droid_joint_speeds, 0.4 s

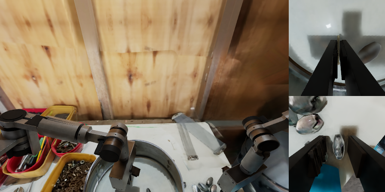R joints 39 50 -48 -105 94 43 61, 486 -322 26, 0 0 -100, 37 -93 0, 35. L joints -17 75 1 -88 -82 79 5, 524 78 36, 0 0 -100, -97 22 0, 5. Base. Camera 253 2 638, 82 1 -57, 0 -100 -1

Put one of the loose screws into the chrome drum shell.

[-0.07, 0.03, 0.00, 0.03, -0.05, -0.04, 0.05, 1.00, 0.03, 0.03, 0.03, 0.05, 0.03, -0.03, 0.01, 0.79, 0.000, 0.000, 0.000]
